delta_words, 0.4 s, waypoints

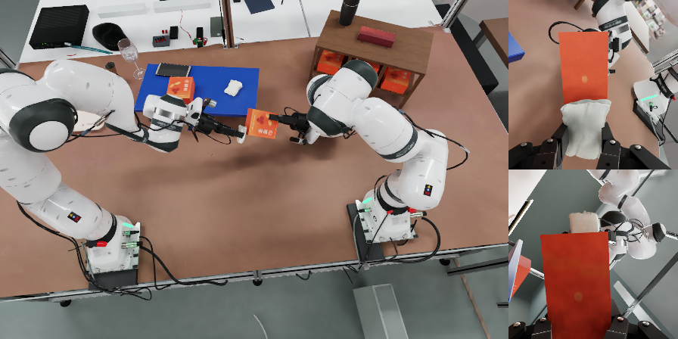R 37 947 687, -90 -41 -10, 39 -71 -59, 50. L -79 953 611, 87 49 -3, 36 -69 -63, 37. Camera 1136, -2 90 43, 100 2 0

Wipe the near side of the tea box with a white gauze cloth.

R left 1 down 1 near 1 tipaway 1 close 39 L left 27 up 15 away 13 tipaway 0 close 37
